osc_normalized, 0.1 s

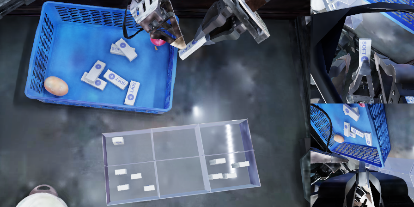R 273 -118 186, -29 69 -66, -40 -72 -57, 8. L 266 -73 196, -40 -70 -59, 81 3 -58, 39. Camera 1 0 729, 24 -4 -97, -1 -100 4

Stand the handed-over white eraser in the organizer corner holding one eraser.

[-0.025, 0.001, 0.020, -0.032, -0.098, 0.144, 1.00, -0.016, 0.119, -0.067, 0.253, 0.013, 0.117, -0.29]
